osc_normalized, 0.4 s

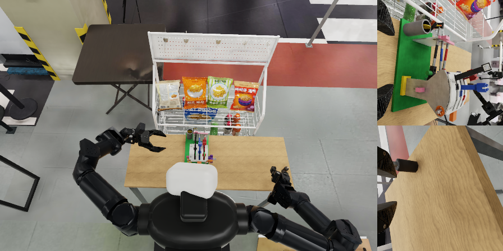R 335 -526 66, 63 -31 -71, 44 90 0, 39. L 475 141 138, 5 -88 -47, -100 -5 0, 80. Camera -112 20 1347, 50 -1 -86, 0 -100 1

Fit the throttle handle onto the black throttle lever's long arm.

[-0.024, -0.127, -0.054, -0.014, -0.007, -0.142, 0.14, 0.000, 0.000, 0.000, 0.000, 0.000, 0.000, -0.71]
